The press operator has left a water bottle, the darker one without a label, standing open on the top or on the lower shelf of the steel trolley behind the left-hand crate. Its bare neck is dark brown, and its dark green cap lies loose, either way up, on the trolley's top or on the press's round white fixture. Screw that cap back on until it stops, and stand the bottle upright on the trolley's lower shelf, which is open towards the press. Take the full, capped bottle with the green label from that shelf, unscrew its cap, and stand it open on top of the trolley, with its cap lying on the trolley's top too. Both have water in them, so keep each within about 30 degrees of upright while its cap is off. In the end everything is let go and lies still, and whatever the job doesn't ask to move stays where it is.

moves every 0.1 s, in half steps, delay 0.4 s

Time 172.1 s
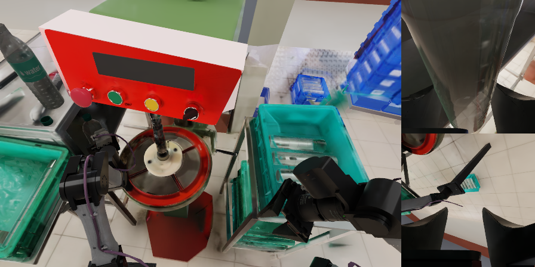C550 R545637286462589524570545445055 L388683382434497575575506566065

L519452546516520502490
L523452545516522502490
L525452545516522502490
L525452545516522502490
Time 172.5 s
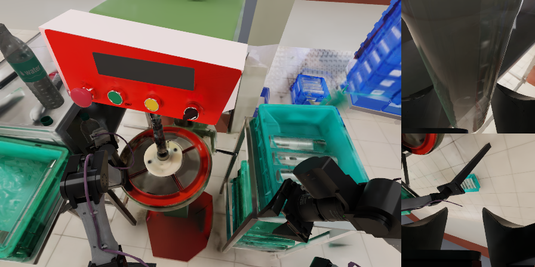C550 R545637286462589524570545445055 L385683384432496573573506568065

L527452545516522502490
L527452545516522502490
L525452545516522502490
L525452545516522502490
L525452545516522502490
L525452545516522502490
L527452545516522502490
L526456539516520502490
L526466533512520501490
L525472529510520501490
L525470529510520501490
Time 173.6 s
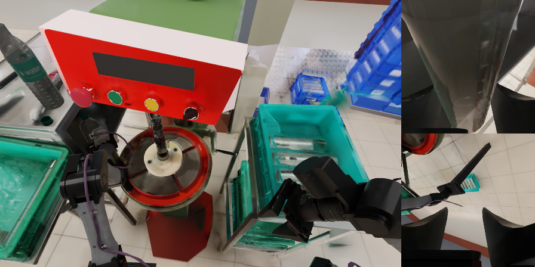C550 R545637286462589524570545445055 L385682385431495573572505569065

L525470529510518501490
L525470529510518501490
L525470529510518503490
L525472527508518503490
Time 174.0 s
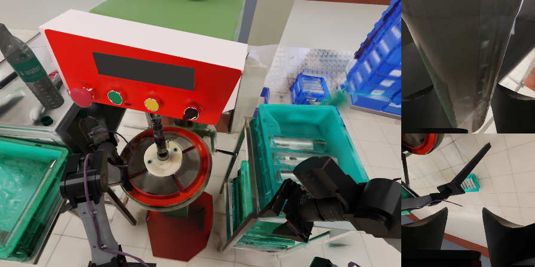C550 R545637286462589524570545445055 L385681386432494573573504568065

L525472527508518503490
L525472527508518503490
L525472527508518503490
L525472527508518503490
L523474525508516503490
L520478520508514501490
L517482514506510501490
L513484510506508501490
L511484509506506501490
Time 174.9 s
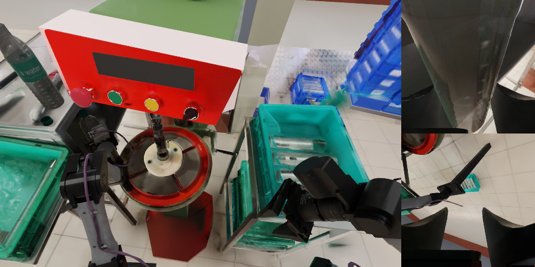C550 R545637286462589524570545445055 L385680387434493575575503566065

L511484507504506500490
L511484507504506500490
L511484507506506501490
L509484507506504501490
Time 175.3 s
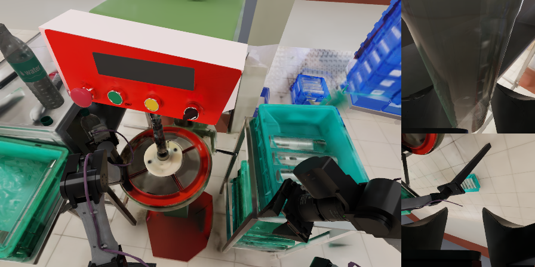C550 R545637286462589524570545445055 L386680388436493576577503564065

L509486507504504500490
L509486507504504500490
L509484507504504500490
L509484507504504500490
L509484507504504500490
L509486507504504500490
L505486513504504500490
L498488516
L486490531504500500490
L473498539502498500490
L461508546500494500490
L451518545496492498490
L447518544496490498490
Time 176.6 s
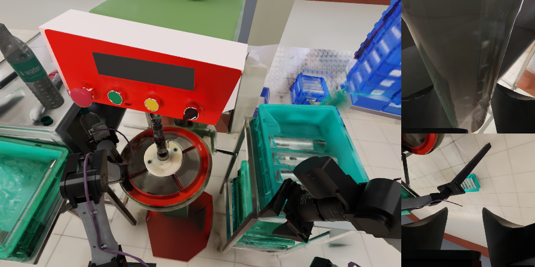C550 R545637286462589524570545445055 L386677390436490577577502564065

L449514538498490500490
L461510526500492500490
L468518518500492500490
L472526515498492500490
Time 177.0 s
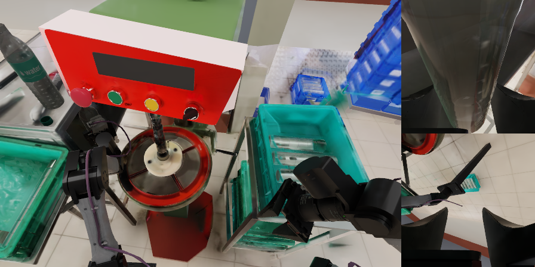C550 R545637286462589524570545445055 L381677399435490575576502565065

L472530513496494500490
L475528505496494498490
L478526499498494500490
L482524498
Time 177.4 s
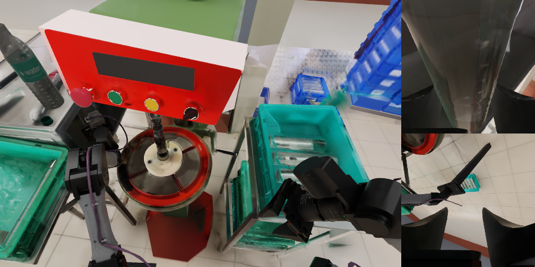C550 R545637286462589524570545445055 L376677405433489574574501567065

L486528498
L486526498
L486524498
L486516496
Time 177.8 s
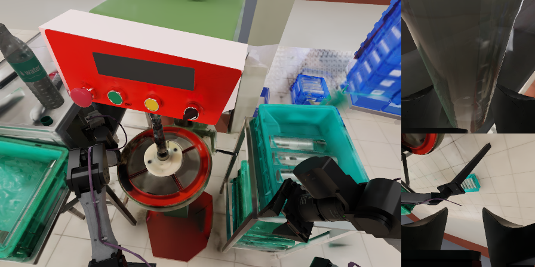C550 R545637286462589524570545445055 L374680407433490573573501568065

L486512496
L487512494
L487512494
L487512492
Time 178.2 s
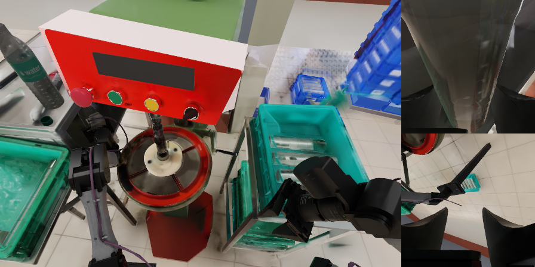C550 R545637286462589524570545445055 L374683407433490573573502568065

L487512492
L487512494
L487512494
L489512495
L489512493
L489512493
L489512493
L489512493
L489512493
L489512495
L491512495
L494512495
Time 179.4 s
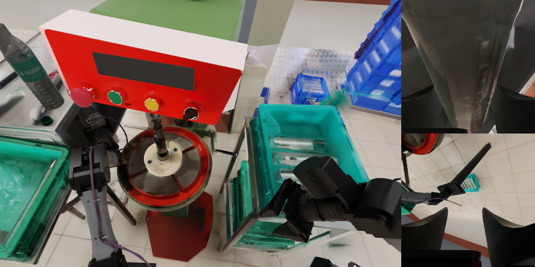C550 R545637286462589524570545445055 L373683408432490573573501568065

L496512496
L496512498
L500508498
L502502500
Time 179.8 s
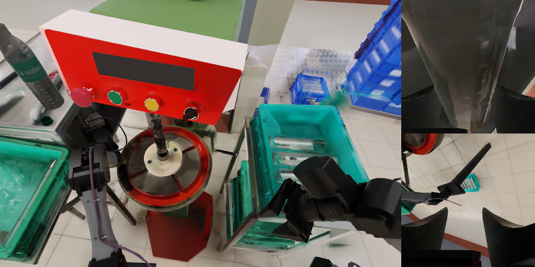C550 R545637286462589524570545445055 L372683407432489572573501569065

L502504500496498500522
L502504500496498500522
L504504500496500500519
L504512498
L504512498494500499500
L504512498494500499500
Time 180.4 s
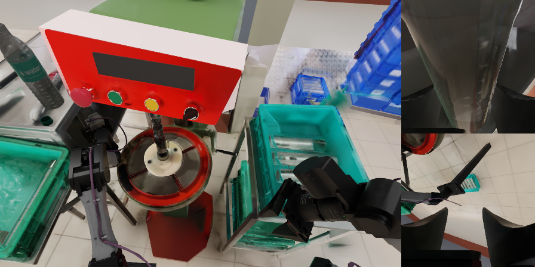C550 R545637286462589524570545445055 L372683407431489572572501569076

L506512499494500499500
L511512493494500497500
L516512488494500497500
L531510473494500499500
L545510457494502499500
L557504444492502497500
L567486443494502497500
L573472444494502497500
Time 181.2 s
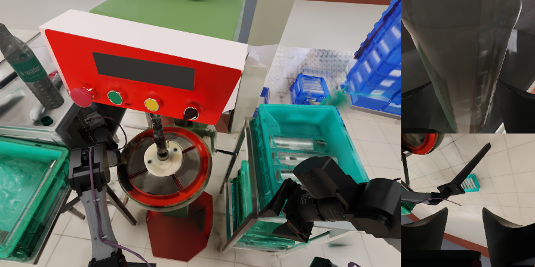C550 R545637286462589524570545445055 L372682407431488571572500570086

L568470447494502497500
L558476450492500497500
L538486464494500497500
L534492468492500497500
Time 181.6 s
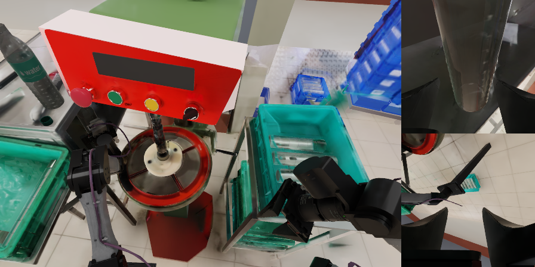C550 R545637286462589524570545445055 L378683399430490571571501570086

L532496467491500495500
L536494468491502495500
L535492472494502495500
L533498474494502495500
